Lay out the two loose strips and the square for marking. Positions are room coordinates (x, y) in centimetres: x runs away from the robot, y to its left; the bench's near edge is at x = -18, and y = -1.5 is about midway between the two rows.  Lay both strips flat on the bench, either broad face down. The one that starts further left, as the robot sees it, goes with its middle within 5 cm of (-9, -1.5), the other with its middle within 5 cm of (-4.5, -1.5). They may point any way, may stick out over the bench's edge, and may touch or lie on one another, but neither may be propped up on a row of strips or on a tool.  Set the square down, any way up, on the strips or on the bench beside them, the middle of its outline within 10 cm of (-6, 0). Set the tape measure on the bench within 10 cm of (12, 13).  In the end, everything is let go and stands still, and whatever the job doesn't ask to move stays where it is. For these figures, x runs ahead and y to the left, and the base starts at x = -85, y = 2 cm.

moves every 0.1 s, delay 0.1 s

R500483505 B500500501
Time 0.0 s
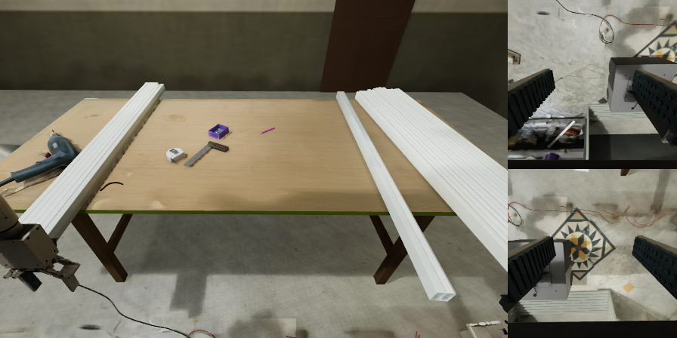C540 R616639285501598518600499503077e661599259 L393639304502599490600498501077e363600274 E500540

R500466510
R499478508
R499495503
hold
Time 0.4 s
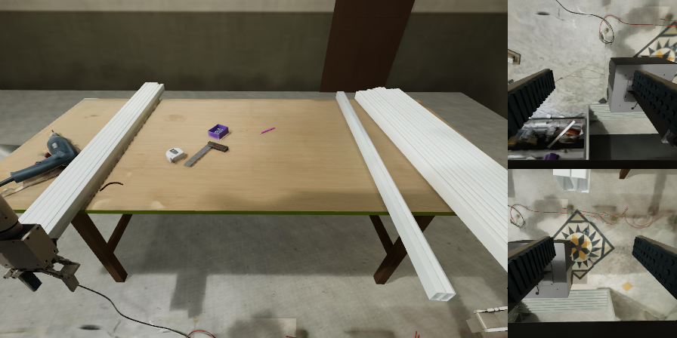C540 R616631287501598518600499503077e660596265 L393639304502599490600498501077e363600273 E500540

hold
R501501499e502501498
R502504494497501502500e506502492
R504508487494501504500e511503483
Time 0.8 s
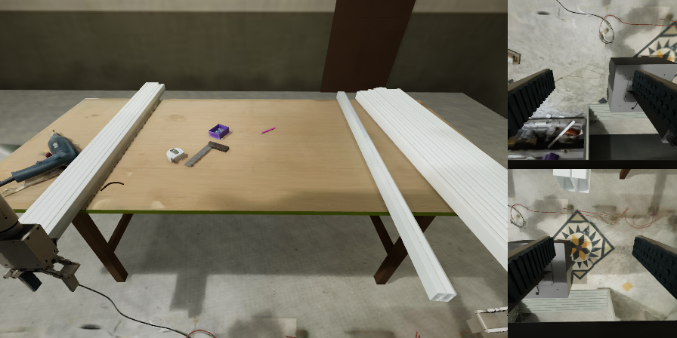C540 R617631286499599516600500502077e662596262 L393639304502599490600498500077e363600273 E500540

R506511481493502505500e516504475
R508512475491504506500e520502467
R510511471490505508500e523499459
R512509469490506509500e524495452
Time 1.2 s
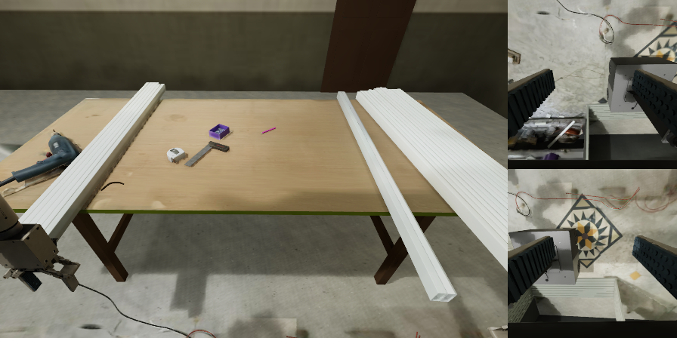C540 R620636276489599503599511497077e670596248 L393639304502599490600498501077e363600273 E500540

R514506468490507509500e524488448
R516501469490509509500e523479446
R518495472492511508500e521468445
R521490477494511506500e518458446
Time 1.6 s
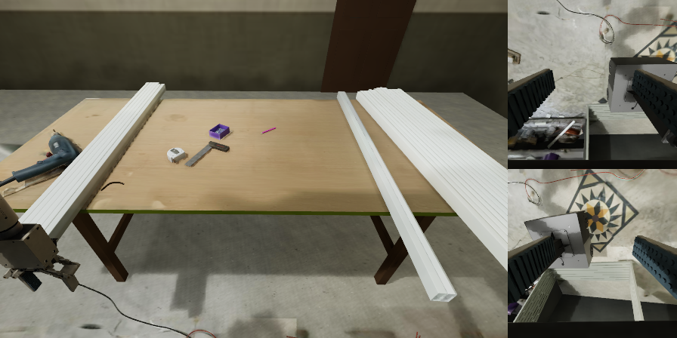C540 R626636263474596492595524481077e680586225 L393639304502599490600498500077e363600274 E500540

R525485483496511504500e514448451
R527479492498512501500e508439457
R529475500500511499500e502431468
R531471509503509496500e496426477
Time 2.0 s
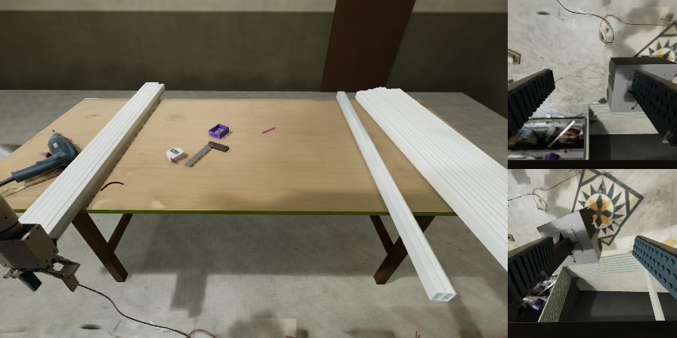C540 R636628259470595492590526466077e684561208 L394639305502599490600498500077e363600274 E500540

R533465522506509493500e491420487
R528463531506505492500e483403502
R525463540506501489500e476411519
R515468546506497488500e472429530
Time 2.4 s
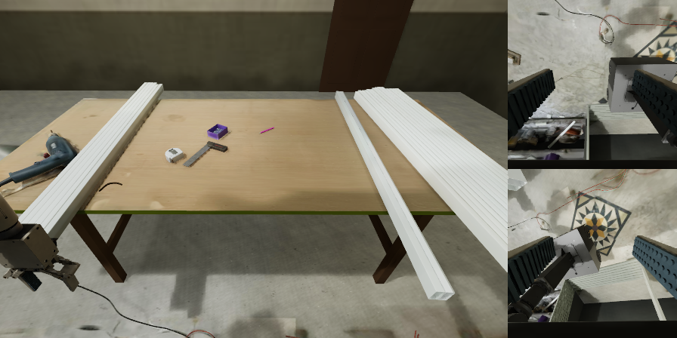C540 R648612273480598506590520461077e677529208 L393639304502599490600498500077e363600274 E500540

R505473552507494488500e469440538
R496478555507492489500e466450543
R487483556506490490500e464459547
R478489555505489492500e463468549
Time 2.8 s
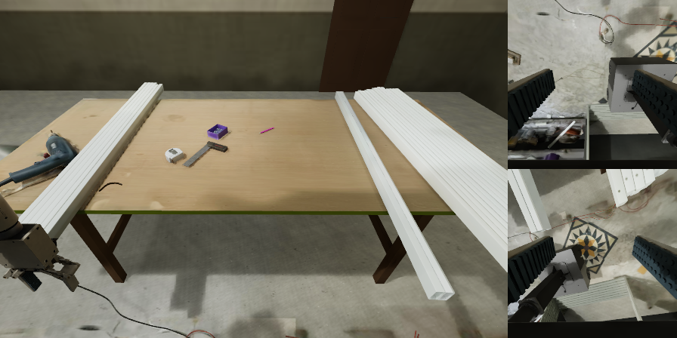C540 R646601299495599516596509474077e662506225 L393639304502599490600498500077e363600273 E500540

R471496553505488493500e464477548
R467502547504488494500e466485545
R465505540503489496500e469491540
R467507533503490497500e473496533
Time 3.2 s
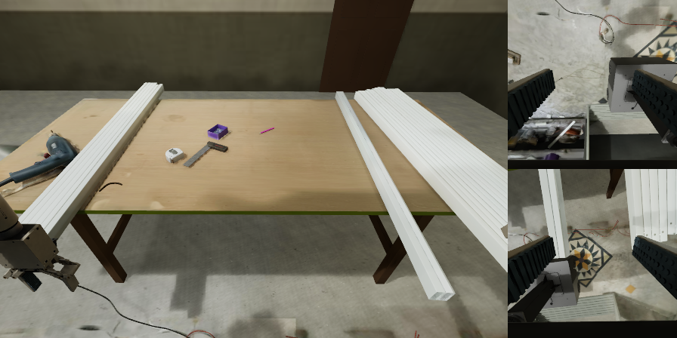C540 R631601320500597523600502492077e648497244 L393639304502599490600498501077e363600273 E500540

R471508524502492498500e479499526
R478507516501494499500e485500519
R488504509501496499500e491500510
R496501503e497500504
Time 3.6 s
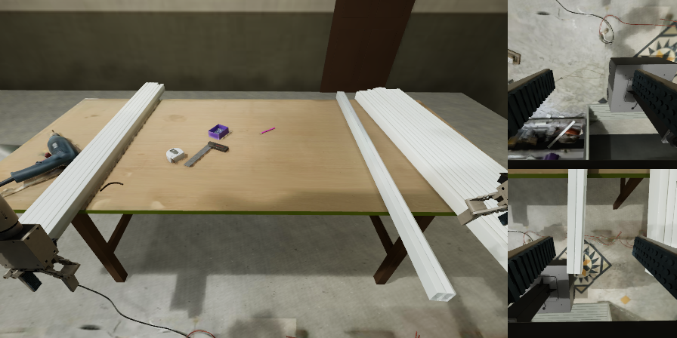C540 R621603328499597526600500502077e640496252 L393639304502599490600498501077e363600273 E500540

hold
hold
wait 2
L499501499e498500498
L494505495498501498500e492502493
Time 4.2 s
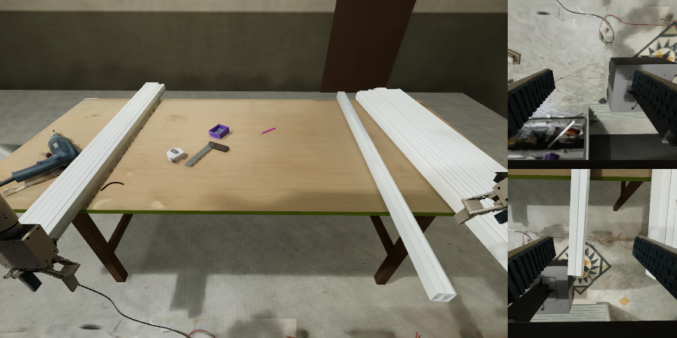C540 R621603328500596526600500502077e640496253 L393639304502599490600498501077e361601272 E500540

L487510489496501496500e484503486
L482514484495501494500e476504479
L477515481495501493500e471502473
L471514478496501492500e467499467
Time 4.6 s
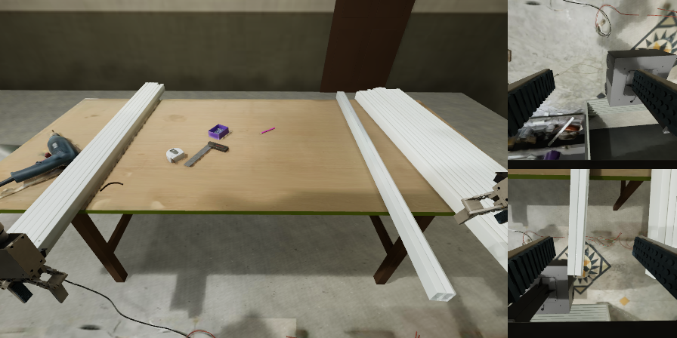C540 R621603328500596526600500502077e640496253 L386645298511598483599489499077e352601263 E500540

L467511477497502491500e464494462
L465507478499502491500e463487460
L463501480502503492500e464480458
L462493484505504494500e466472460
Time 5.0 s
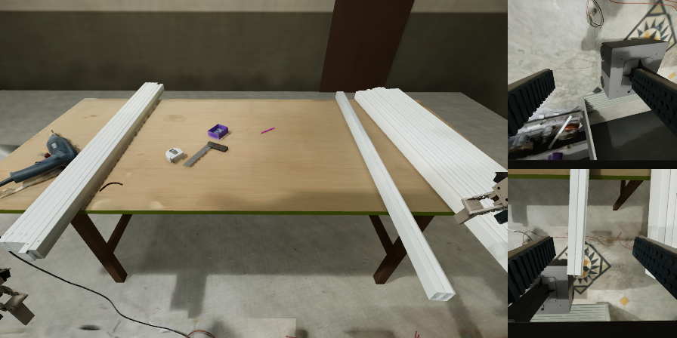C540 R621603328500597526600500502077e640496253 L371647288525595482596474494077e337595247 E500540

L462485491507506496500e470463463
L465478497510508498500e475457469
L471472504512511499500e480452474
L480468511513515501500e486448483
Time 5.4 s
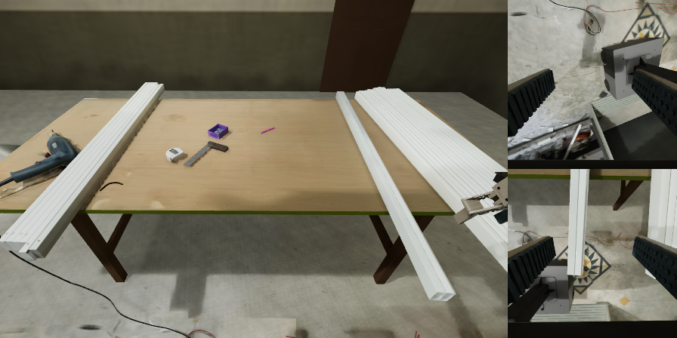C540 R621603328499597526600500502077e640496253 L357638287528596494593471476077e326577233 E500540

L489464518514518502500e492447492
L501463523514521503500e498448500
L513465526514523503500e503451507
L524468527512524502500e508456513
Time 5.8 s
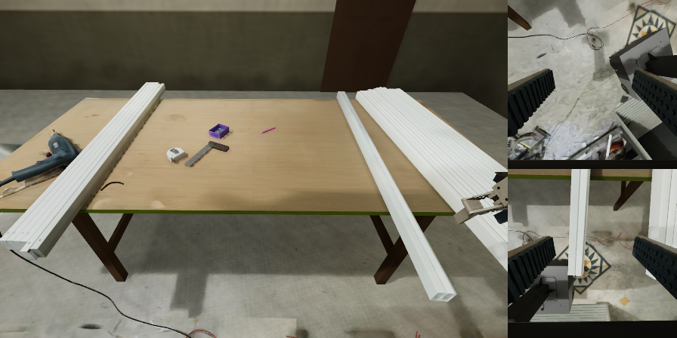C540 R621603328500597526600500502077e640496253 L358621297525596508580484442077e325555231 E500540

L533473526511525502500e511460518
L540480521510525502500e513468520
L543484517508522500500e514474520
L541488513506520499500e514480520
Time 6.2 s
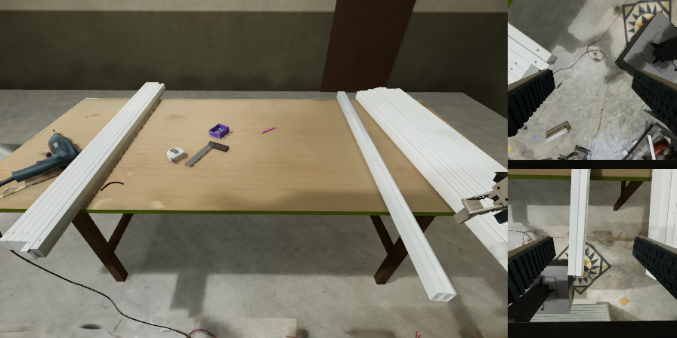C540 R621603328500597526600500502077e640496253 L375611308528595513553496415077e329541239 E500540

L535492508504517499500e512486517
L527496505503512499500e509491513
L515498503502506500500e505495507
L505499500e502498502
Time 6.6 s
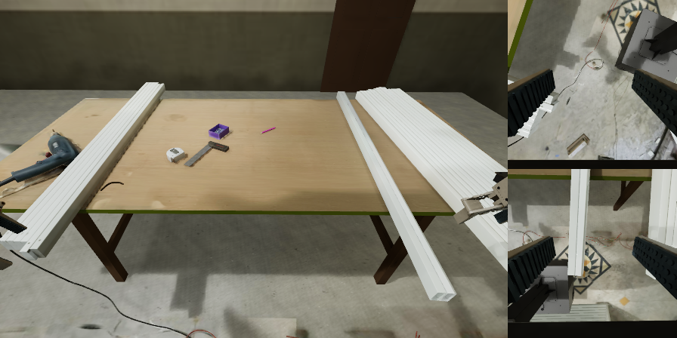C540 R621603328500597526600500502077e640496253 L387608311532594512536500407077e333536244 E500540

hold
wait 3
B505500500
B510500500
B515500500
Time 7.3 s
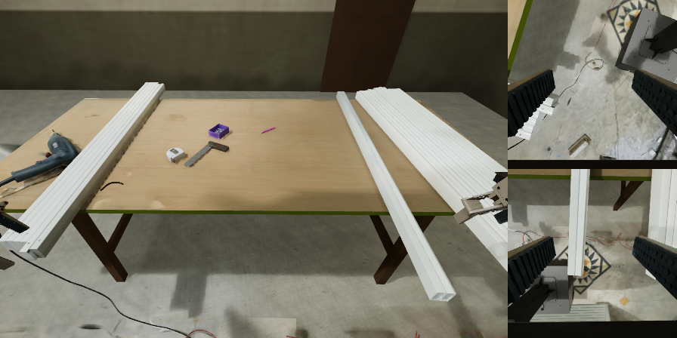C540 R621603328500597526600500502077e640496254 L387608311532594512536500407077e333535246 E500540

B518500500
B519499500
B519499500
B519499500
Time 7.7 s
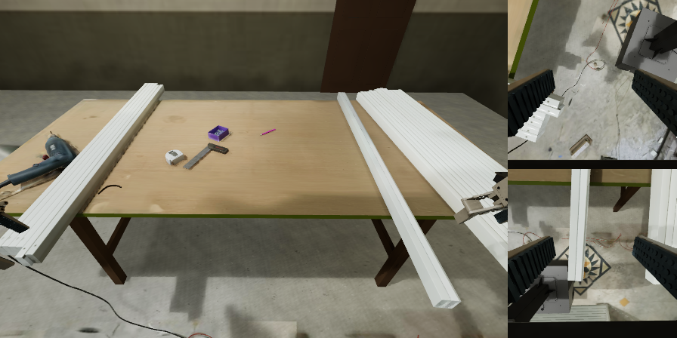C539 R617603335500597526600500501077e635496259 L383608321532594512535500406077e328535256 E500540

B520499500
B520499500
B520499500
B520499500
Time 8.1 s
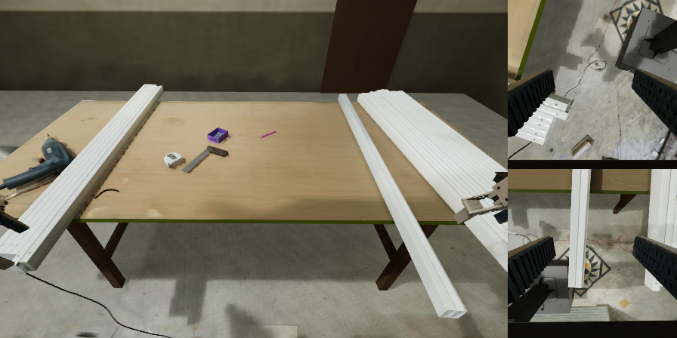C539 R623602333500597526600500501077e641495257 L389607318532594512535500406077e334533252 E500540

B519499500
B519499500
B519499500
B520499499
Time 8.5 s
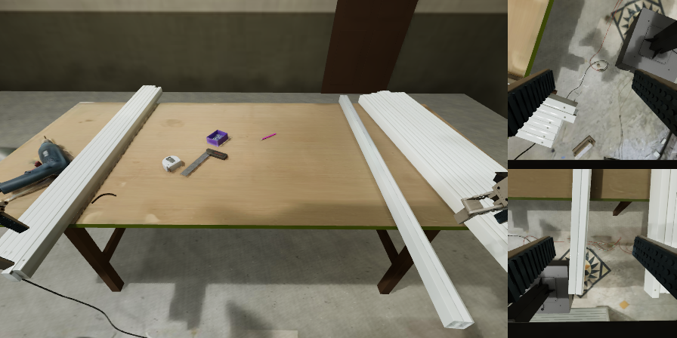C539 R625605333500597526600500501077e642498257 L391610319532594512535500406077e336537254 E500540

B520499500
B520499500
B520498500
B520498500
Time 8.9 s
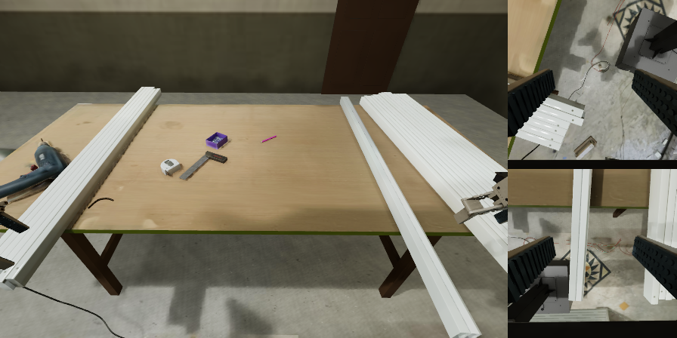C540 R616604333500597526600500501077e634497258 L382609320532594512535500406077e327536254 E500540

B519498500
B519499500
B519499499
B520499499
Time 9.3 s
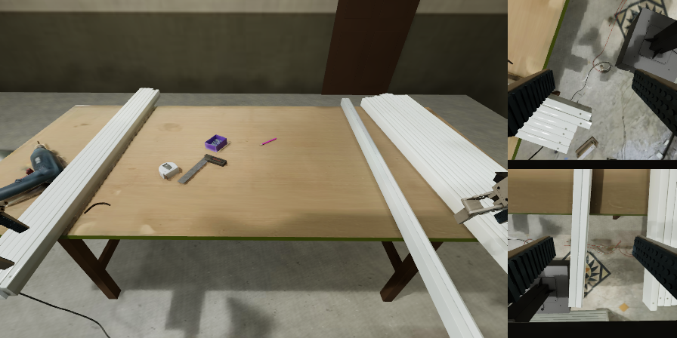C540 R619604334500597526600500501077e637498258 L385609319532594512535500406077e330536254 E500540

B520499500
B520499500
B520499500
B520499500
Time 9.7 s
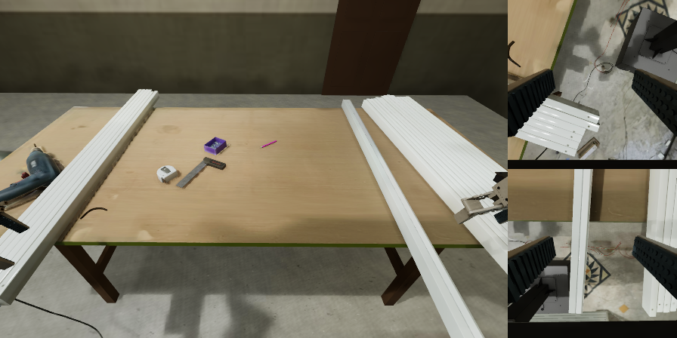C539 R614607331500597526600500501077e632500256 L380612316532594512535500406077e325539251 E500540

B519499500
B519498500
B519498499
B520498499
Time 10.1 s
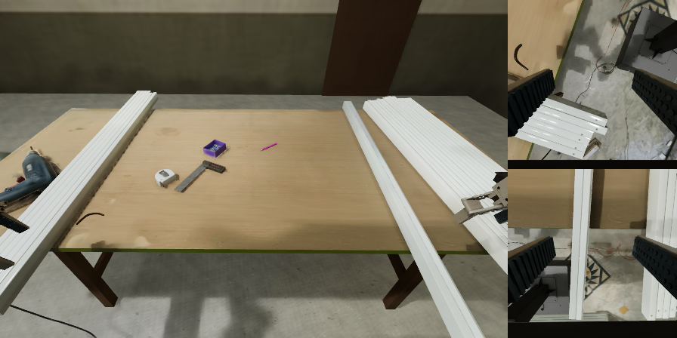C539 R617599335500597526600500501077e634492260 L382604322532594512535500406077e327531257 E500540

B520499500
B520499500
B520499500
B520499500
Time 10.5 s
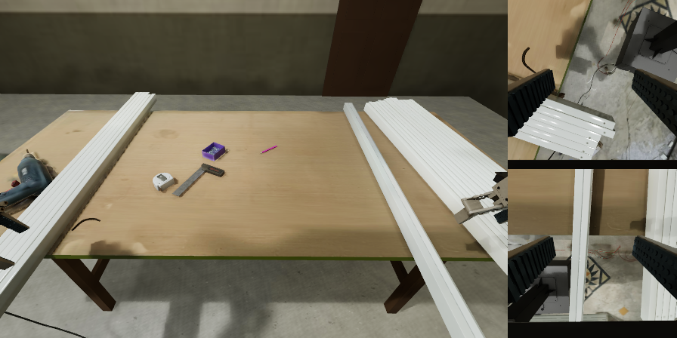C538 R619602334500597526600500500077e636495258 L385607322532594512534500406077e330534257 E500540

B520499500
B519499499
B519499499
B519499500
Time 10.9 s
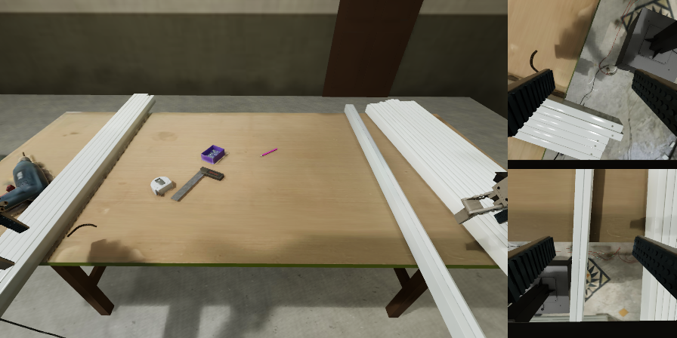C539 R620603333500597526600500501077e637496257 L386608319532594512535500406077e331535253 E500540

B519499500
B520498500
B520498500
B520498500
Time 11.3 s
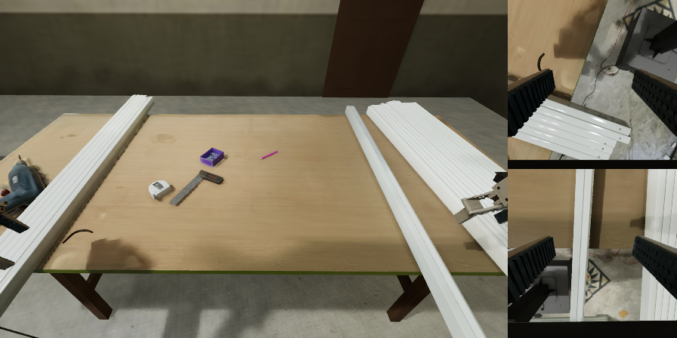C540 R619605336499597526600500502077e638498260 L386610318532594512536500407077e331537252 E500540

B520499500
B520499500
B520499499
B519499499
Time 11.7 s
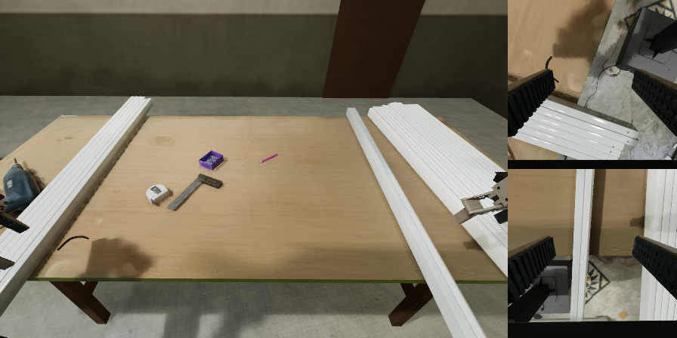C539 R617604334500597526600500501077e635497259 L383609321532594512535500406077e328536255 E500540

B519499500
B519499500
B520499500
B520499500
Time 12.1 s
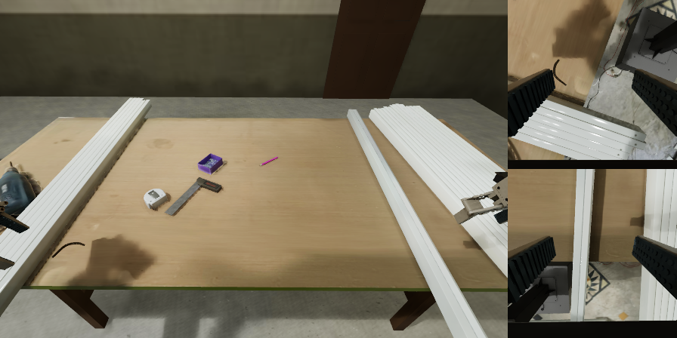C539 R618602332500597526600500499077e634495256 L384607321532594512534500406077e328534256 E500540

B520498500
B520498500
B519498500
B519499499
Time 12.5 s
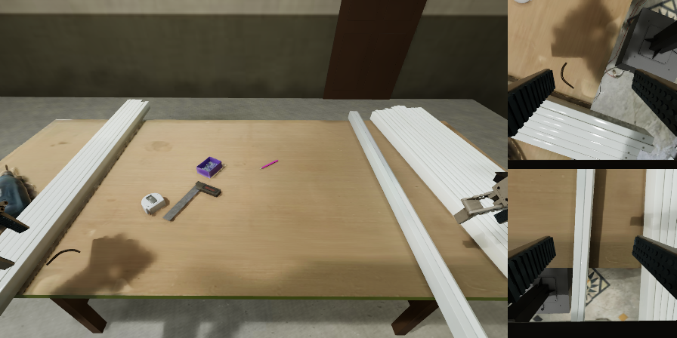C540 R619604333500597526600500501077e636497257 L385609319532594512535500406077e330536253 E500540

B519499499
B520499500
B520499500
B520499499
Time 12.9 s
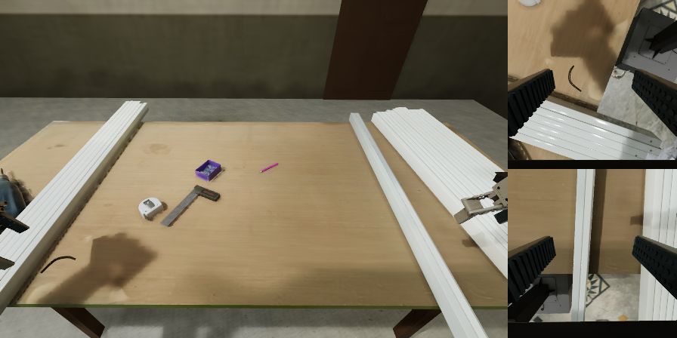C539 R615602333500597526600500500077e631495257 L381607322532594512534500406077e325534257 E500540

B520499499
B520499500
B520499500
B519499500
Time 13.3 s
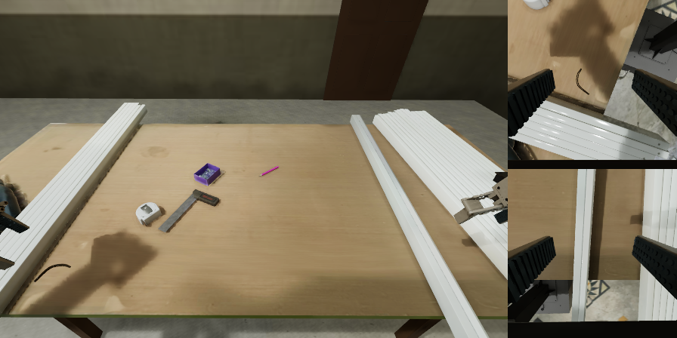C539 R622603335500597526600500501077e640496260 L388608320532594512535500406077e333535255 E500540

B519498500
B519498500
B520498500
B520499500
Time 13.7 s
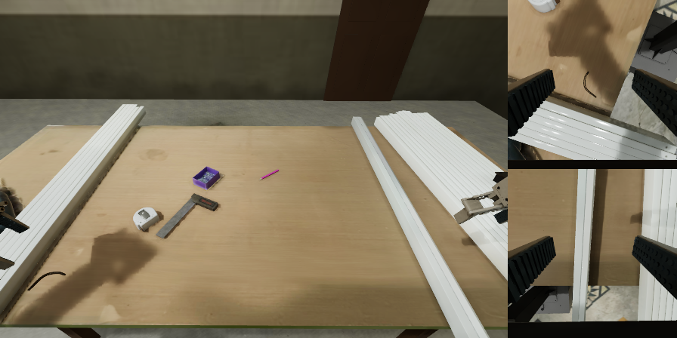C539 R618604333500597526600500501077e635497258 L384609319532594512535500406077e328536254 E500540

B520499499
B520499499
B519499500
B519499500
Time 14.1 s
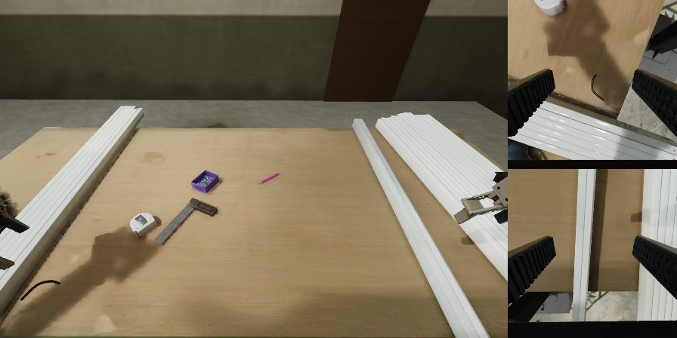C540 R616603333500597526600500501077e634496258 L382608320532594512535500406077e327535255 E500540

B519499500
B520499500
B520499500
B520498500
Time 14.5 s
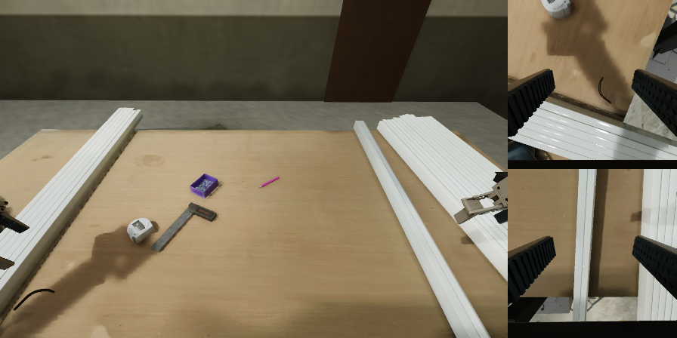C539 R617602332500597526600500501077e634495257 L383607317532594512535500406077e328534252 E500540

B520498499
B515499500
B510499500
B505499500
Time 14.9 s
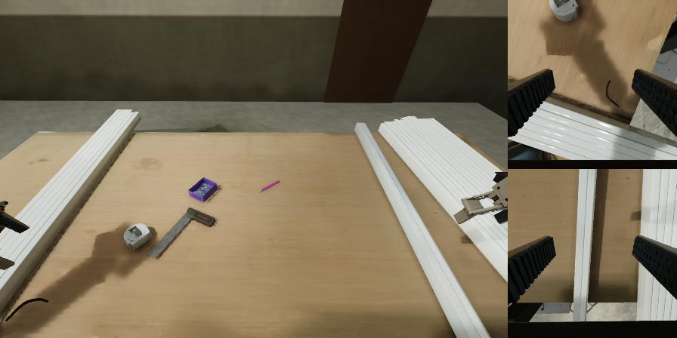C540 R619602327500597526600500500077e636495251 L385607314532594512535500406077e330534248 E500540

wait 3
B506497500
B510496500
B515494499
B517493500
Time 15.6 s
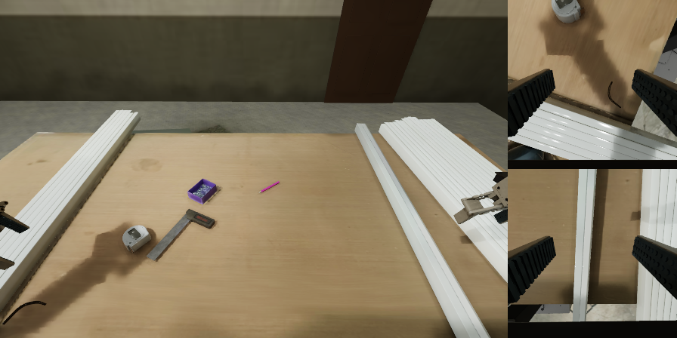C539 R619604334500597526600500501077e637497259 L385609320532594512535500406077e330536254 E500540

B518492500
B518492500
B518492500
B518493500
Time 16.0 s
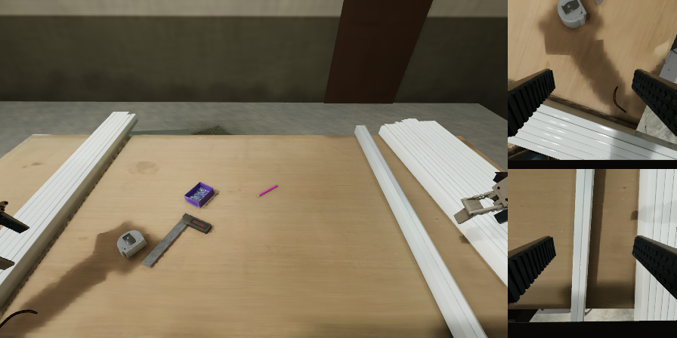C539 R620602334500597526600500500077e637495258 L386607321532594512534500406077e330534256 E500540

B518493500
B518493500
B518493500
B518492500
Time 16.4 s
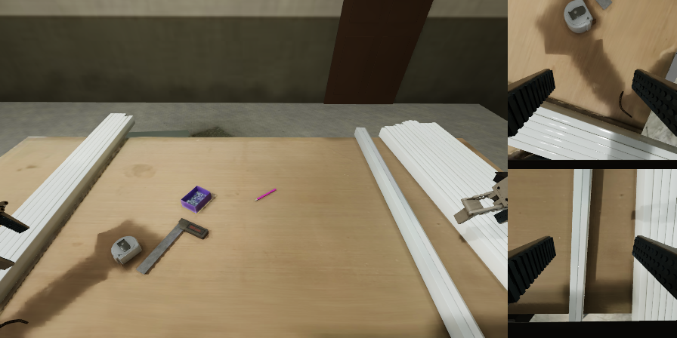C538 R621605335500597526600500501077e638498259 L387610321532594512535500406077e332537255 E500540

B519492500
B519492500
B519492500
B518493500
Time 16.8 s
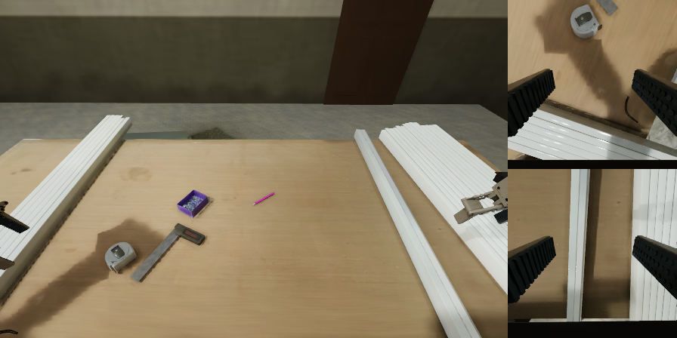C540 R619604333500597526600500501077e637497258 L385609319532594512535500406077e330536254 E500540

B518493500
B518493500
B518492500
B514494500
